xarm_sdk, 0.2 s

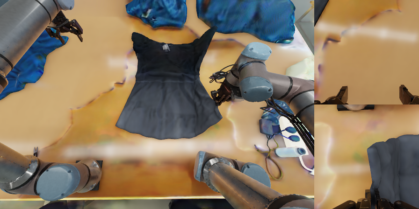R 345 -325 141, -16 1 -99, 6 100 0, 9. L 650 442 259, 0 0 -100, -17 99 0, 87. Camera 77 1 759, 39 -1 -92, -1 -100 0
right.set_servo_cartesian([345.4, -325.1, 141.0, -180.0, -9.2, 176.7])
right.set_gripper_position(90)
left.set_servo_cartesian([650.4, 442.0, 259.3, -179.9, -0.2, -170.3])
left.set_gripper_position(846)

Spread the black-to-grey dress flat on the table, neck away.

right.set_servo_cartesian([341.1, -345.0, 129.3, -179.9, -8.2, 178.2])
right.set_gripper_position(0)
left.set_servo_cartesian([650.5, 442.0, 259.1, -179.9, -0.2, -170.2])
